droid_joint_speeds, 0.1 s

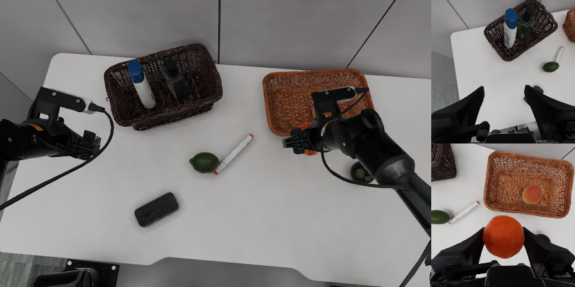R joints 21 98 -67 -7 44 11, 362 -171 160, 32 8 -94, 28 -96 1, 69. L joints 12 72 -55 -12 55 26, 290 329 236, 42 -8 -90, -18 -98 0, 81. Camera 69 21 855, 35 3 -94, 9 -100 0

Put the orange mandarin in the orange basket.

[-0.16, 0.90, -1.14, 0.16, 0.24, -0.52, 0.72, 0.00, 0.00, 0.00, 0.00, 0.00, 0.00, 0.19]
